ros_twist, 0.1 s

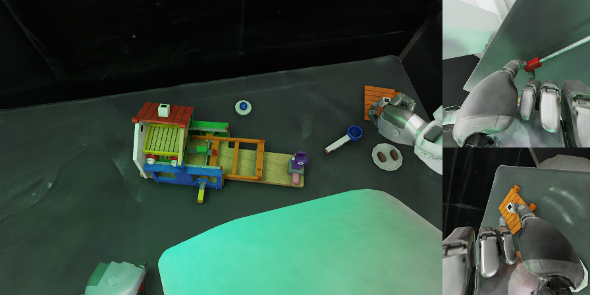R 543 -459 46, 84 -41 -37, -45 -89 -3, 34, tips -48 -73 199, -45 -115 199, -25 -78 97, -5 -81 91, 14 -86 82. L 214 221 38, -2 -4 -100, 100 -1 -2, 13, tips -43 83 192, -43 105 193, -27 76 99, -5 78 94, 13 84 84. Camera 159 60 799, 41 -7 -91, -17 -98 0

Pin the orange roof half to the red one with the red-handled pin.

right_twist: {linear: {x: 0.020, y: -0.018, z: -0.027}, angular: {x: 0.00, y: 0.00, z: 0.00}}
right_gripper: {position: 0.036}
right_thumb: {thumb_x: 0.000, thumb_y: 0.000, thumb_z: 0.000}
right_index: {index_x: 0.000, index_y: 0.000, index_z: 0.000}
right_middle: {middle_x: 0.000, middle_y: 0.000, middle_z: 0.000}
right_ring: {ring_x: 0.000, ring_y: 0.000, ring_z: 0.000}
right_little: {little_x: 0.000, little_y: 0.000, little_z: 0.000}
left_twist: {linear: {x: 0.000, y: 0.000, z: 0.000}, angular: {x: 0.00, y: 0.00, z: 0.00}}
left_gripper: {position: 0.000}
left_thumb: {thumb_x: 0.000, thumb_y: 0.000, thumb_z: 0.000}
left_index: {index_x: 0.000, index_y: 0.000, index_z: 0.000}
left_middle: {middle_x: 0.000, middle_y: 0.000, middle_z: 0.000}
left_ring: {ring_x: 0.000, ring_y: 0.000, ring_z: 0.000}
left_little: {little_x: 0.000, little_y: 0.000, little_z: 0.000}
